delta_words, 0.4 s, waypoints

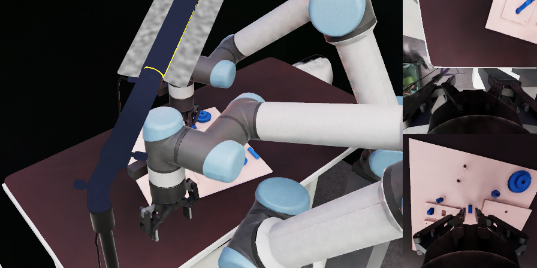R -64 871 1131, 0 100 1, 79 0 62, 26. L -71 775 667, 1 100 0, 75 -1 66, 85. Camera 925, 0 61 79, 100 1 0

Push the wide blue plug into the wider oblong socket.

R left 1 down 14 away 1 close 1 L right 0
